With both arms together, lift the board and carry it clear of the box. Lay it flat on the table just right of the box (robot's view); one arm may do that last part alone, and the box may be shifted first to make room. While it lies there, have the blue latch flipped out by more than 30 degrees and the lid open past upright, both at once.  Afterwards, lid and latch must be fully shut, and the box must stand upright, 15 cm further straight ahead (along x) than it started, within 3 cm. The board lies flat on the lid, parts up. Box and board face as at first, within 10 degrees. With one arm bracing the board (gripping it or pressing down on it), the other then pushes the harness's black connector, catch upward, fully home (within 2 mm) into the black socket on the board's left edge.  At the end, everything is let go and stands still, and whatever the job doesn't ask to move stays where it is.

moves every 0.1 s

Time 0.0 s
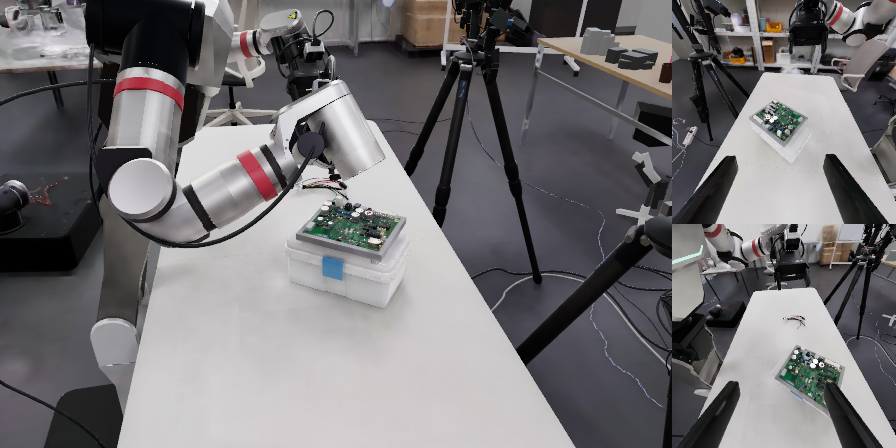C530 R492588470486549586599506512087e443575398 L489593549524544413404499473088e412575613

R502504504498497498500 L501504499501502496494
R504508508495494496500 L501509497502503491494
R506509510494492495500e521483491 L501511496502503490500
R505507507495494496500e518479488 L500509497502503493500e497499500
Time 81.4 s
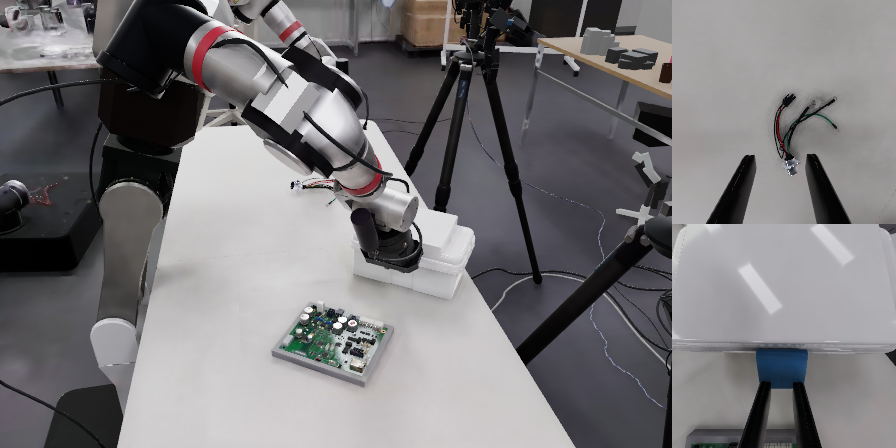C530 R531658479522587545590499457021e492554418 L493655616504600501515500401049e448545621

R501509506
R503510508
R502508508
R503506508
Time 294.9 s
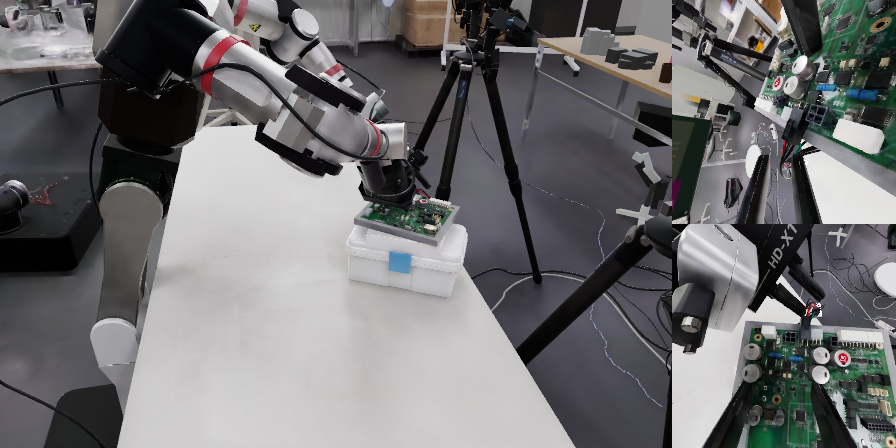C530 R531640514524582552591500458059e494560429 L552643536556551435431572498020e473563587

R499502497
R499502497
R499502497
R499502497
R499502497
R499502497
R499502497
R499502497
R499502497
R499502497
R499500496 L497497504
R499499496 L494493508
R499499496 L494494507
R500497497 L494494506
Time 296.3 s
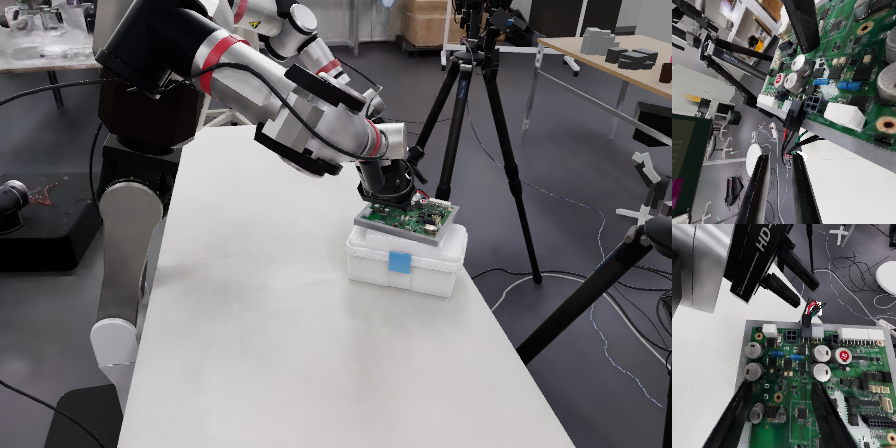C530 R530640514523582552591501458059e494560428 L550642538556552435431572498020e472562591

R501496497 L492494507
R503495498 L494494508
R503489499 L493494506
R503484500 L493493507
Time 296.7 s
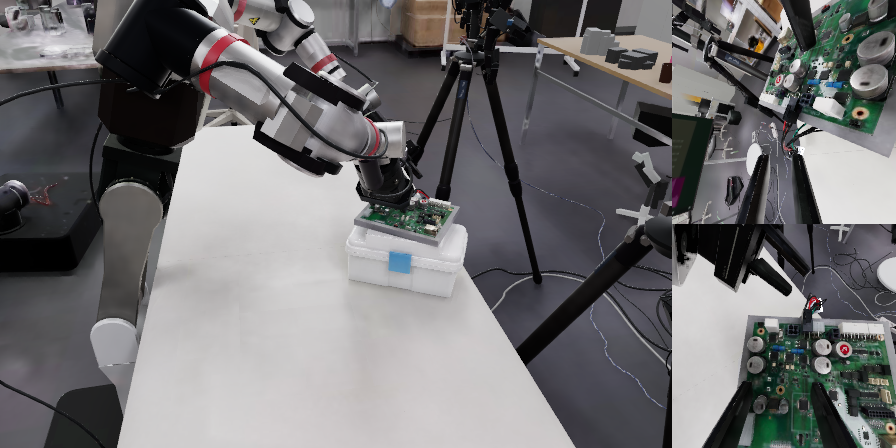C530 R529639512523583551591501458059e494559427 L547639541556552435431572498020e470559597

R504480501 L492493509
R505479501 L492493509
R505484501 L494495506
R504488502 L496497504
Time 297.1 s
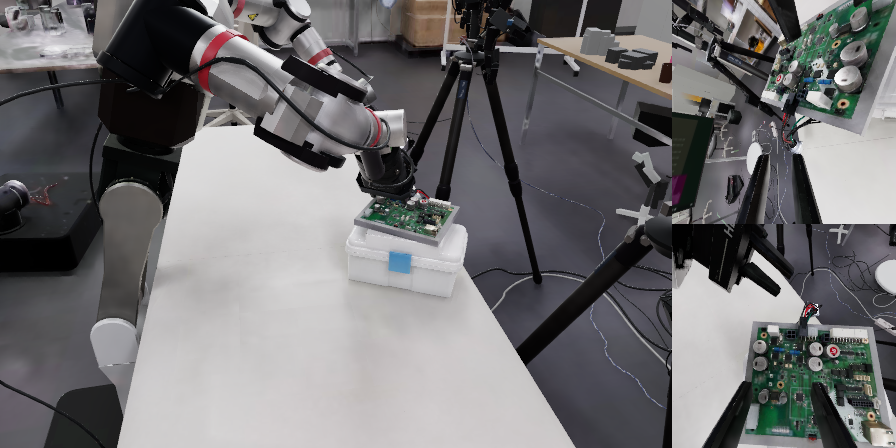C530 R529634512523583551591501458059e494556425 L544636545556552435431572498020e468556601

R504489502 L497497503
R505488502 L497497504
R504488502 L497497503
R504490501 L497498502
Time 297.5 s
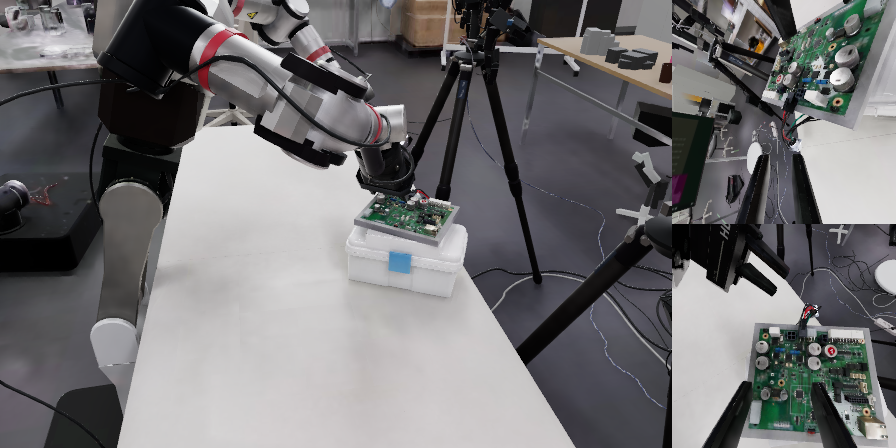C530 R529632512523583551591501458059e495555425 L543635546556552435431572498020e467555603

R504490502 L498498502
R504490501 L498498502
R504490502 L498498502
R505491502 L499498502
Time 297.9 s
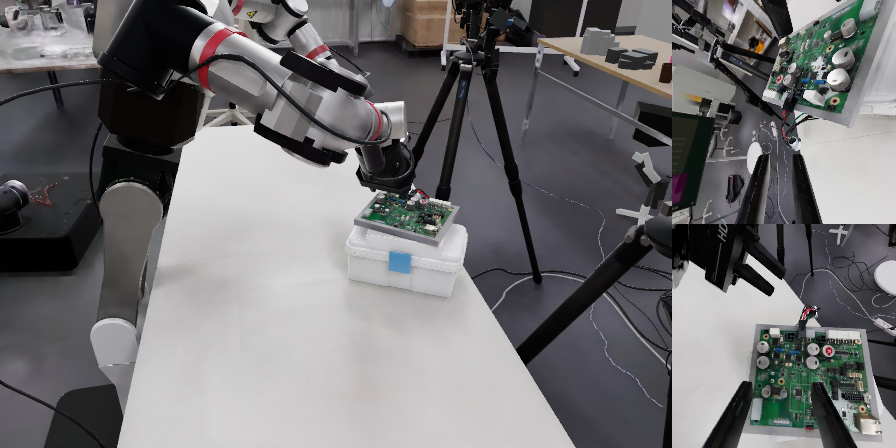C530 R529630512523583551591501458059e495554424 L542635547556552435431572498020e466555604

R504491502 L499499502
R504491501e498501497 L499499501
R504492501e498501497 L498498501
R503493501 L498498502
